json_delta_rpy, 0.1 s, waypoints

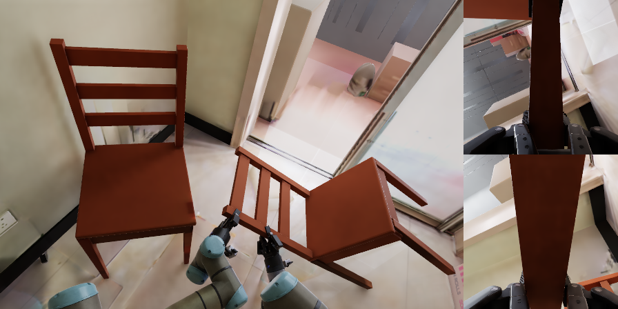R 542 -345 346, 95 23 22, 10 45 -89, 37. L 575 -200 419, 86 -49 -16, 8 43 -90, 37. Camera -10 8 1447, 66 -15 -74, -5 -99 16

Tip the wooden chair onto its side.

{"right": {"position": {"x": -1.5, "y": -2.9, "z": 7.4}, "rotation": {"roll": -0.3, "pitch": -0.5, "yaw": -0.2}, "grip": 0.00}, "left": {"position": {"x": -1.1, "y": 0.5, "z": -1.4}, "rotation": {"roll": 0.5, "pitch": -0.1, "yaw": -0.8}, "grip": 0.34}}
